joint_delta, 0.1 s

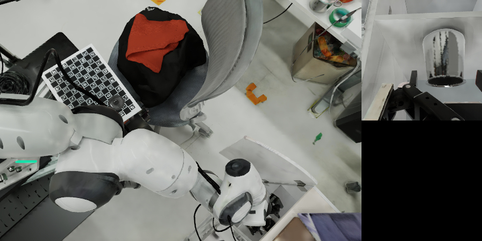R joints -43 91 -26 -50 -42 166 96, 715 439 62, 71 -2 -70, 3 100 0, 81. Camera 392 309 950, -18 16 -97, 66 75 0

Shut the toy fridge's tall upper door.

R511486494472495507512501
